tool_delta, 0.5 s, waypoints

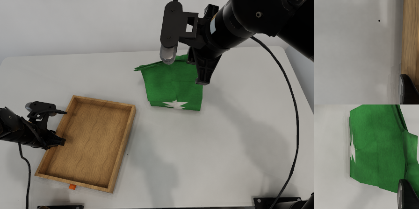R 64 323 299, -22 88 42, 16 -39 91, 12. L -352 589 205, 3 99 15, 98 1 -20, 8. Camera 621, -3 87 49, 100 4 0

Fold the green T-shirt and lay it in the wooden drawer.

R500501495499501500488 L503499497500501498492
